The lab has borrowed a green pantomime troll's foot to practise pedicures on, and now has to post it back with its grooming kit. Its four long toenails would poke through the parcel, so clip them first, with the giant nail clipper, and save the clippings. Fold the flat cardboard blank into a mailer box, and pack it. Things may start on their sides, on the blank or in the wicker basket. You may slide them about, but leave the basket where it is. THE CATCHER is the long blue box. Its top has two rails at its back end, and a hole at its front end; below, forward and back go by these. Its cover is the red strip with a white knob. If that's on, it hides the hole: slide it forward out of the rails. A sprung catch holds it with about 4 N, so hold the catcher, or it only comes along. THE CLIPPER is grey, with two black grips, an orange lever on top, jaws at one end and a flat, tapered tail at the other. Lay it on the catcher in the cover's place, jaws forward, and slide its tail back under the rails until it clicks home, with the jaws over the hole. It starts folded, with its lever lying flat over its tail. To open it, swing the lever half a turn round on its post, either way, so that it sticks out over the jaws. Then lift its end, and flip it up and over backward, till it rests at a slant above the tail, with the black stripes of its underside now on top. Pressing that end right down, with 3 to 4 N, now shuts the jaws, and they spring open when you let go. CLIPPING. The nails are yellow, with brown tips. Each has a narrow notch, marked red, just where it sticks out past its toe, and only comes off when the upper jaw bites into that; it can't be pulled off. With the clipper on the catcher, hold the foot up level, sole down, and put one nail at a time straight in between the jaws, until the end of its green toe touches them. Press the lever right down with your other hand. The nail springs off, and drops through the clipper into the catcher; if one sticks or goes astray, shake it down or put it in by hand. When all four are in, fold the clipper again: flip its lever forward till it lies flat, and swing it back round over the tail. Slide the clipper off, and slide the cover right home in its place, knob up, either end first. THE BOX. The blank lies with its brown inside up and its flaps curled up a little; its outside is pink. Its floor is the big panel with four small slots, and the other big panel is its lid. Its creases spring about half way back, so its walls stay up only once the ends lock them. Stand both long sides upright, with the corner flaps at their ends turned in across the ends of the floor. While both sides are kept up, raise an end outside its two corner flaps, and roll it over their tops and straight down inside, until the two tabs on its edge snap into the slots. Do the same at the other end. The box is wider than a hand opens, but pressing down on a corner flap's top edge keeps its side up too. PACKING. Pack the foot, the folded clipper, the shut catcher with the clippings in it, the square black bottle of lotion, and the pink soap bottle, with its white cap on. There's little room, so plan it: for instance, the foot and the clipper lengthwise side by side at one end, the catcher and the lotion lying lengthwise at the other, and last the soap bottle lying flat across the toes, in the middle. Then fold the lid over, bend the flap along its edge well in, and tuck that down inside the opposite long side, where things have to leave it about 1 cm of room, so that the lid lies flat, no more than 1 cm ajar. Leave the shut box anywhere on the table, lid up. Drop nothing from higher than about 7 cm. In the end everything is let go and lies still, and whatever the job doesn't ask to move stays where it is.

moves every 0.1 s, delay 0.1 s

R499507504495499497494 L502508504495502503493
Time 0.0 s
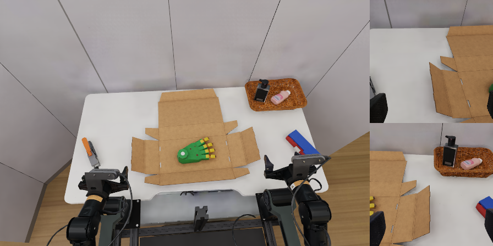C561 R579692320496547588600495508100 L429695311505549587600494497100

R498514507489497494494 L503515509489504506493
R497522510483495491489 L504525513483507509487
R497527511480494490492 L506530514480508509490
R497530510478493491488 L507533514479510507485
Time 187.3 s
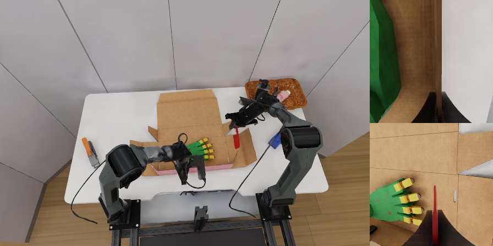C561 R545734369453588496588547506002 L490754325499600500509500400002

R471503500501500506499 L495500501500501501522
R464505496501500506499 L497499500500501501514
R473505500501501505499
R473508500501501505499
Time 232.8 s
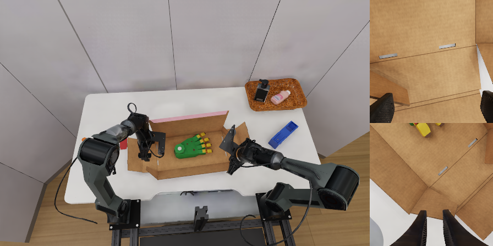C561 R544733333493595531552477582017 L451746346499599485502485401085

R474498491514483489500 L501501504496502500500
R475498490514483488500 L501501503496502500500
R474497491514483489500 L501502503496501499500
R472497492515483489500 L501502503496502499500
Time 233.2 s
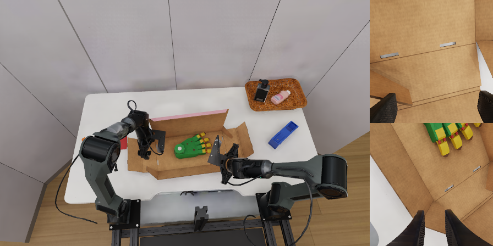C561 R535734328496590542530461587020 L450745347499598481500481402080

R470499493515483490506 L501502503497501499500
R470502493515483491506 L501503503
R473507494514485493516 L502504503
R475510495512487494513 L502504502
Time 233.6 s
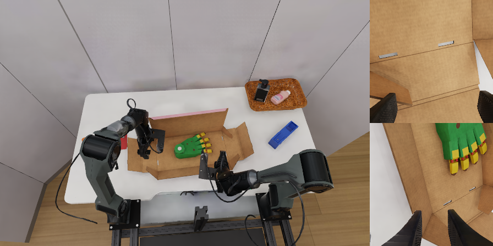C561 R527736323496584553506447584029 L450745347500598479500479402080

R478518498510490496521 L502504502
R480525501509491497516 L502504502
R482527508507493499508 L502504502
R485528513505495500500 L502504502
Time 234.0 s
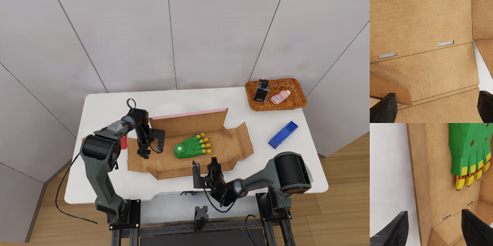C561 R522744322496579561492439579053 L450745347500598478500478402080

R489523518503497501491 L502504502
R493518521502498502491 L502504503
R495511513502499502473 L502504502
R496507505501499502477 L502504502
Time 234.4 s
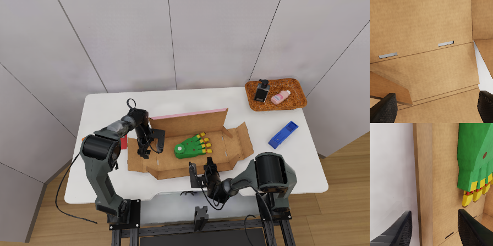C561 R519752327495578563489437577039 L450745347500598478500478402080

R497505499501499502467 L502504502
R496503497501499502477 L502504502
R495501499502499502491 L502504502
R494500498 L502503503
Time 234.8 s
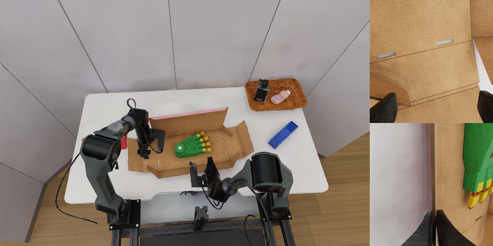C561 R520754327495578563489437577003 L450745347500598478500478402080

R494499500496499502500 L502503503
R494498502490499501500 L502503502
R493497503484499501497 L502503503
R493496505480499500498 L502503503
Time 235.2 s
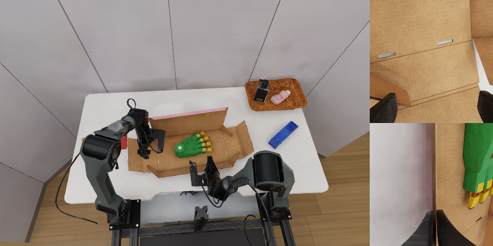C561 R520754328495580559489441580003 L450745347500598478500478402080

R493497505478499500498 L502503502
R493497506477499500498 L502503503
R493498506476500500498 L502503503
R493499506477500501498 L502503503
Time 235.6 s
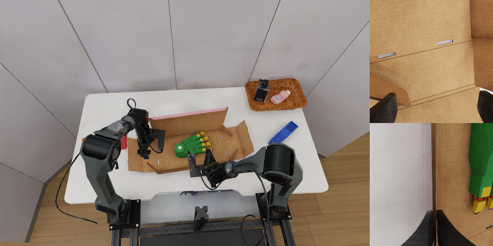C561 R520752330499592539487461591003 L450745347500598478500478402080

R494501503484500501498 L502503503
R494502502485500501498 L502503503
R495503503484501500498 L502503503
R494503502485500500498 L502503502
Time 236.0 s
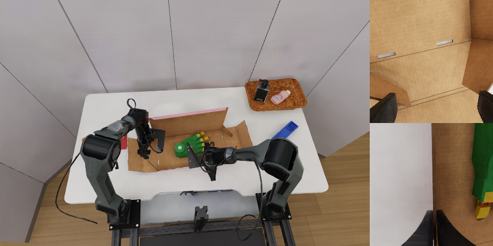C561 R519751333500598520487480597003 L450745347500598478500478402080

R494504501485500500498 L502503503
R495505502484501500498 L502503503
R495505500488501500498 L502503503
R495505498493501500498 L502503503
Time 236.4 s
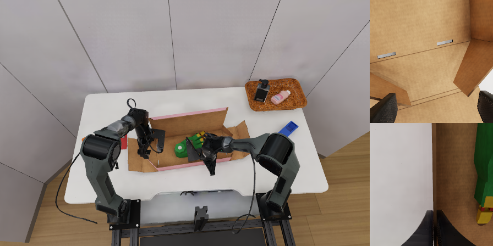C561 R519751335501600504486496599003 L450745347500598478500478402080

R496505496497501500498 L502503503
R496505496 L502503503
R495505496 L502503503
R496505496 L502503503
R496505496 L502503503
R495505496 L502503503
R496505496 L502503502502499500500
R496505496 L502503503505498500500
R496504497 L501503502506497501500
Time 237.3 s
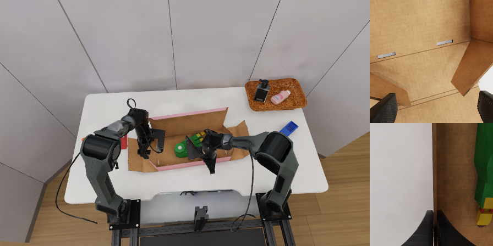C561 R519751335501600501486499599003 L450745347500598478500478402080

R496504497 L501503502507496501500
R497504497 L501502502508496501500
R497504497 L500502502508496501500
R497503497 L499501502508496502500
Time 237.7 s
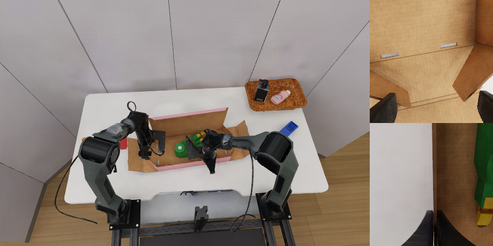C561 R519751335501600501486499599003 L451746347500599485504485401080

R497503497 L499500502508497502500
R497503497 L499499503509497502506
R498503497 L499499503509496501506
R498503497 L499498503507497501500
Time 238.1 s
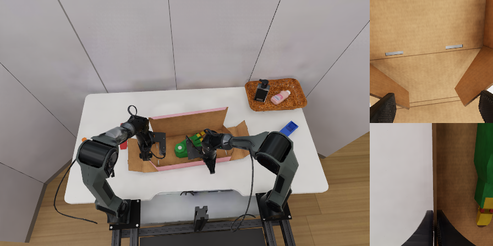C561 R519751335501600501486499599003 L451746346499600492508493401084

R497503497 L499498503504499501500
R497503497 L499498503
R497503497 L500499502
R497503497 L499499502
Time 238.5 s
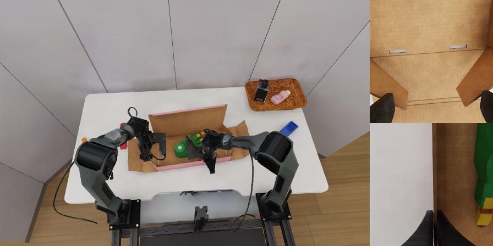C561 R519751335501600501486499599003 L451746347499600496510496401085

R497503497 L499499502
R498503497
R498503497 L500499501
R498503497 L499499501
R498503497
R498503497
R497503497
R498503497
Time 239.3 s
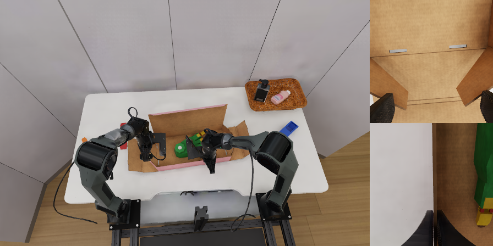C561 R519751335501600501486499599003 L451746347499600496510496401085

R498503497
R498503497
R498503497
R498503497
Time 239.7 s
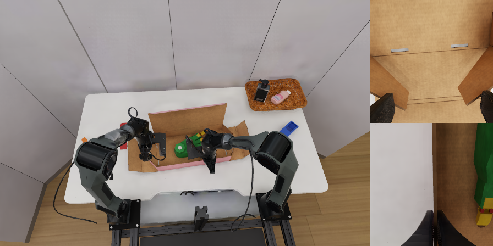C561 R519751335501600501486499599003 L450746347498600497509497400085

R498503497
R498503497
R498503497
R498503497 L501499501499500499500
R498503497 L502498502
R498503497 L501497503498501499500
R497503497 L501497504
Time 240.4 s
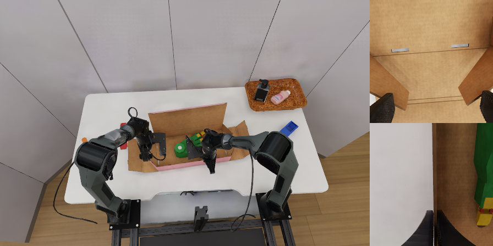C561 R519751335501600501486499599003 L450746347498600497509498400085

R498503497 L502498503499501499500
R498503497 L502500502499501500500
R498503497 L502500502501501500500
R498503497 L502500502502501499500
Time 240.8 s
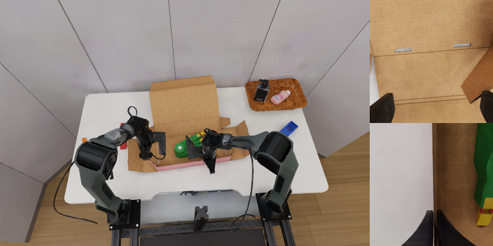C561 R519751335501600501486499599003 L450745348498600497509498400085

R498503497 L502500503
R498503497 L502500503
R498503497 L502498503
R498503497 L502498503
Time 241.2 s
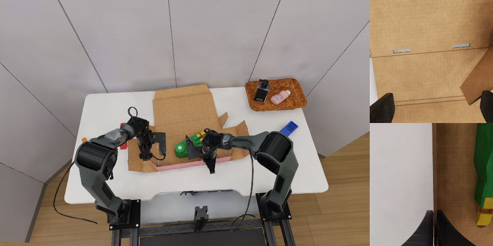C561 R519751335501600501486499599003 L450746348498600498508498400085

R498503497 L501498502
R498503497 L501498502
R498503497 L501499502
R498503497 L502498503
R498503497 L502498503
R498503497 L502498503
R498503497 L502498503
R498503497 L502498503
R498503497 L502498503
R498503497 L501498503
R498503497 L501498503
R498503497 L501498503
R498503497 L501498502
R498503497 L501498502
R498503497 L501498502
R498503497 L501499502
R498503497 L501499502
R498503497 L501499502
R498503497 L501499502
R498503497 L501499502
R498503497
R498503497
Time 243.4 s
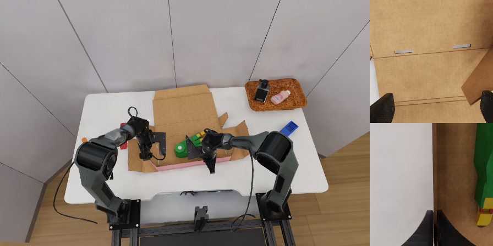C561 R519751335501600501486499599003 L451746348499600498508498400085

R498503497
R498503497
R498505497 L495496498500496500505
R498507497 L490491496500493500505
R498508497 L484497496500493500500
R498510497 L479506495499495501500
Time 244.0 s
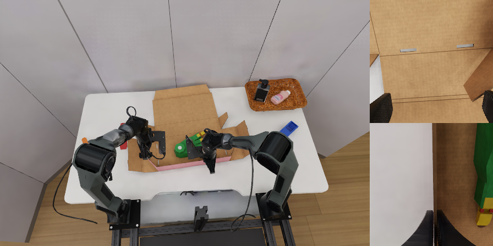C561 R519751335501600501486499599003 L450744349500600501510501400090

R498512497 L487515494498497501500
R498513497 L498518496
R498513497 L510514498
R498513497 L517510498
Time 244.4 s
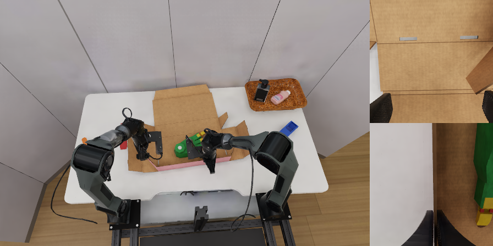C561 R519751335501600501487499599003 L447746349500600501514501401090

R498513497 L521509496497499501500
R498513497 L521509495497499501500
R497513497 L506501494496498502500
R498513497 L492492494496498502500
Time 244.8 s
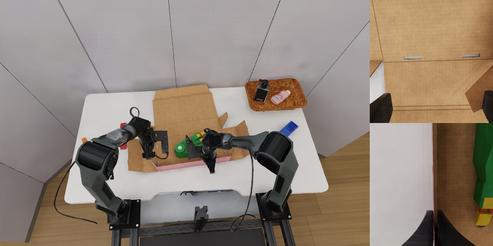C561 R519751336501600501487499599003 L453746350500600502512502401090

R498513497 L480487506497498501500
R498513496 L472486515
R498513497 L472494525
R498513497 L474501529
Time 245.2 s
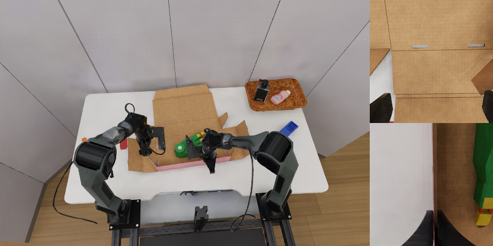C561 R519751336501600501487499599003 L448742354500600502514502401090

R498513497 L478507528
R498513496 L480514525497501501500
R498513497 L482519523497501501500
R498513497 L488526515497500501500
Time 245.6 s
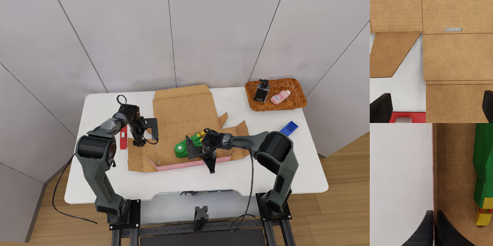C561 R519751336501600501487499599003 L441744365500600502514502401090

R498513497 L494530508
R498513497 L507521504
R498513497 L516511503
R498513497 L523504501
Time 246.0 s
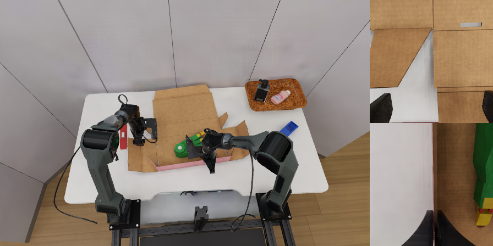C561 R519751336501600501487499599003 L440751368499600500514500401090

R498513497 L525501501
R498513497 L526502499
R498513497 L525502497
R498513497 L513495499497500501500
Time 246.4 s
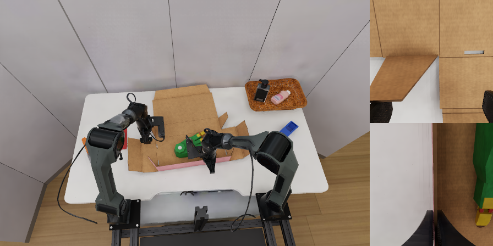C561 R519751336501600501487499599003 L449751371500600502514502401090

R498513497 L500489501497499501500
R498513497 L491484504497499501500
R498513497 L488483506497499501500
R498513496 L488483507
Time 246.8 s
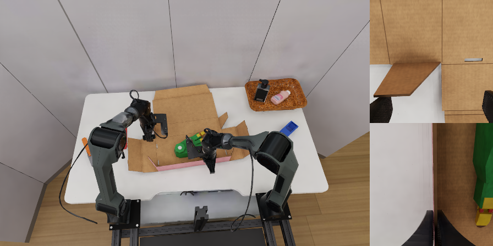C561 R519751336501600501487499599003 L450747373499600501514501401090

R498513497 L490485505
R498513497 L493491501
R498513497 L496494501
R498513497 L498495502
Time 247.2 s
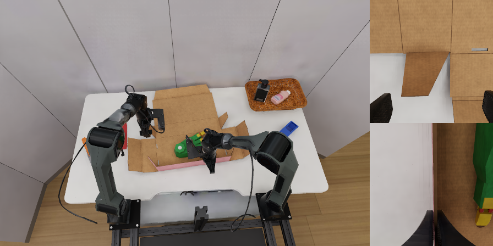C561 R519751336501600501487499599003 L448743376499600501515501401090

R498513497 L499496504
R498513497 L499498503
R497513497 L499500502497500501500
R498513497 L499501502497500501500
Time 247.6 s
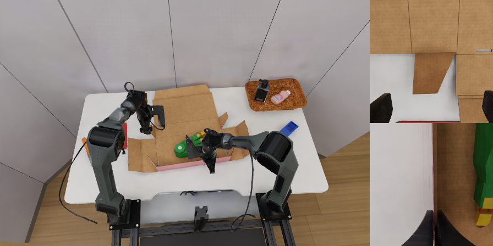C561 R519751336501600501487499599003 L449740379500600502514502401090

R498513497 L498502500497500501500
R498513497 L497503498497500501500
R498513497 L497504496496500501500
R498513497 L497504495496500501500
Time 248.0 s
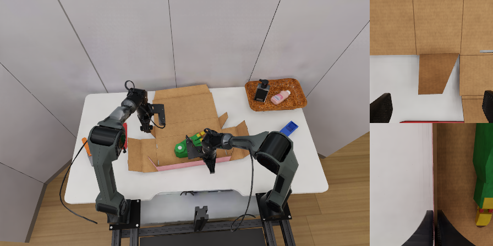C561 R519751336501600501487499599003 L449740380500600502514502401090

R498513497 L497504495497499501500
R498513497 L497504495497499501500
R498513497 L497504496497499501500
R498513497 L497504495497499501500
R498513497 L497504496
R498513497 L497503496
R498513496 L497503495
R498513497 L497504495
R498513497 L497504495
R498513497 L497504495
R498513497 L497504495
R498513497 L497504495
R498513497 L497503496
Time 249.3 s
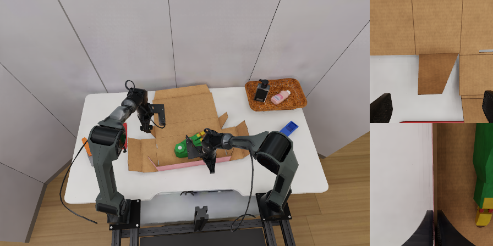C561 R519751336501600501487499599003 L449740380499600501514501401090

R498513497 L497502497
R498513497 L498501498
R498513497
R498513497
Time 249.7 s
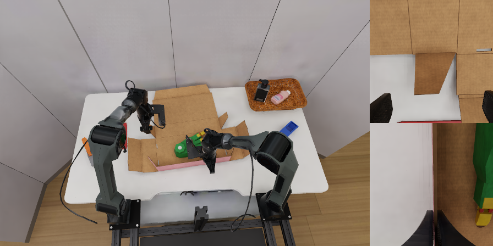C561 R519751336501600501487499599003 L449740379499600499514499401090

R498513497 L499510499
R498513497 L498519500
R498513497 L499527499
R498513497 L499531500
R498513496 L500527498
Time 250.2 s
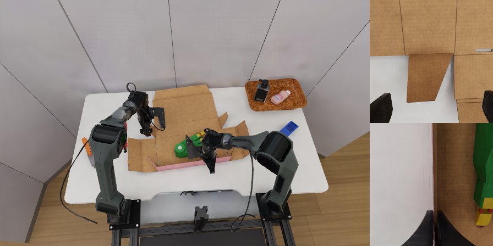C561 R519751336501600501487499599003 L448746377498600497514497401090

R498513497 L501522496
R498513497 L502513490
R498513497 L503506485
R498513497 L504499482
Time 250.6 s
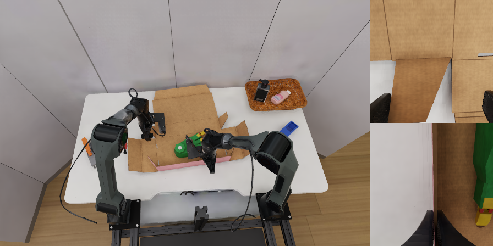C561 R519751336501600501487499599003 L447753375498600497515497401090

R498513497 L505494478
R498513497 L505491474
R498513497 L505490471498502500500
R498513497 L505492468496502501500
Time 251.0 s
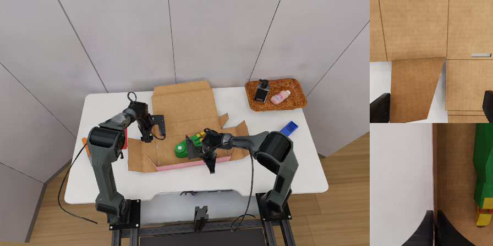C561 R519751336501600501486499599003 L448750372499600503516503401091

R498513497 L505494466496502501500
R498513497 L505496464494501501500
R498513497 L504498463493501501500
R498513497 L504500463490502501500
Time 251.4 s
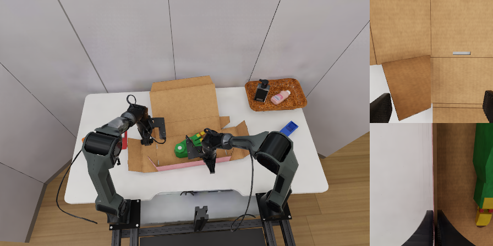C561 R519751336501600501486499599003 L449746366500600505515505401091

R498513497 L503501462489502500500
R498513497 L503503461488501500500
R498513497 L503504460488501500500
R498513497 L503506462488501501500
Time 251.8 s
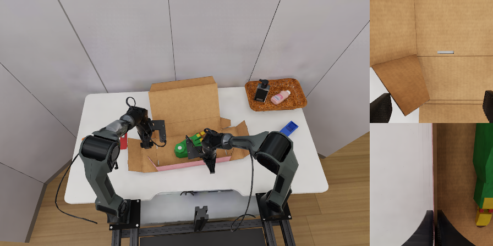C561 R519751336501600501486499599003 L450744361500600503515503401091

R498513497 L502507463489501501500
R498511497 L502508465490501501500
R498510497 L503508467491501501500
R498510497 L502509470492500501500
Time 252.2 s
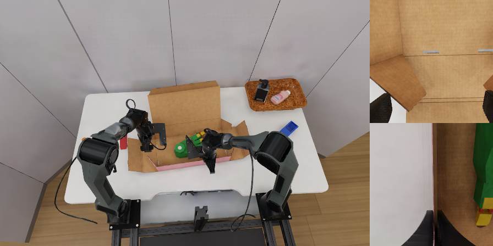C561 R519751336501600501486499599003 L451743357501600500514500401091

R498509497 L502510471493500501500
R498507497 L502510473494500501500
R498507497 L501509478495500501500
R498506497 L501509483498499501500
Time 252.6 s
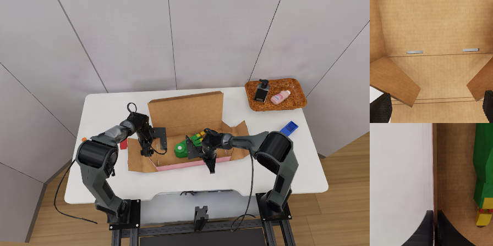C561 R519751336501600501486499599003 L451744351500600497513497401091

R498505497 L501509487501499501500
R498505497 L501508490
R498505497 L500506492
R498505497 L499505493
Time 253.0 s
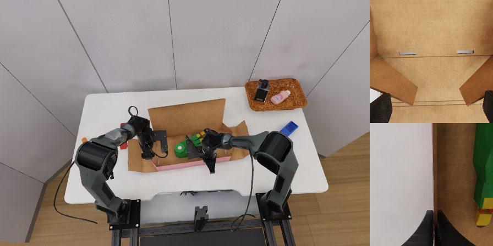C561 R519751336501600501486499599003 L452745349500600499515499401091

R498505497 L499505494
R498505497 L499505494
R498505497 L499505494
R498505497 L499505493
R498505497 L499505494
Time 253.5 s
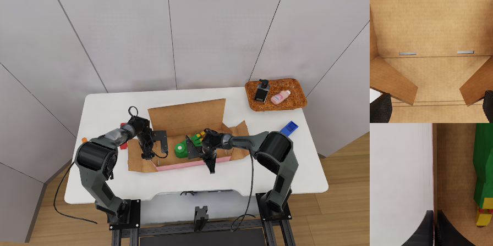C561 R519751336501600501486499599003 L452745349500600499515499401091

R498505497 L499504494
R498505497 L499504495
R498505497 L499504495
R498505497 L500504496
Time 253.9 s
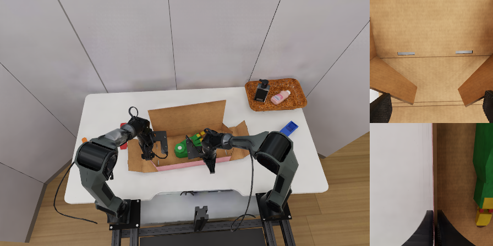C561 R519751336501600501486499599003 L452745348500600499515499401091

R498505497 L500504496
R498505497 L499504496
R498505497 L499504496
R498505497 L499504496
R498505497 L499504496
R498505497 L499504496
R498505497 L500503496
R498505497 L499503496
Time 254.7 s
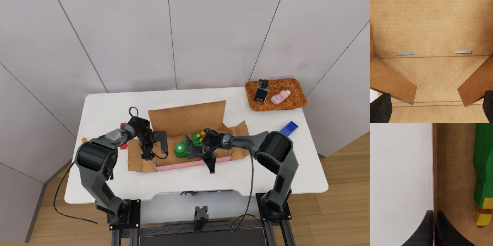C561 R519751336501600501486499599003 L452745348499600499514499401091

R498505497 L499503497
R498505497 L500503497
R498505497 L499503497
R499504498 L500503497
R500502499 L500502497
R500501500 L501502497
R501500501 L501501498
R501500500499501500526 L501501498
R500500499499501500526 L501501498
R500500500499501500517 L501501498
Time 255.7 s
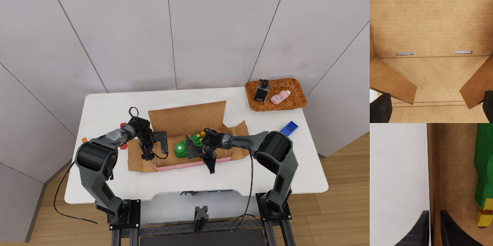C561 R519751335501600500487501599018 L452745348499600499515499401091

R501499502 L501502498
R501498502 L501502498
R500497502 L501501497
R500497502 L501501498
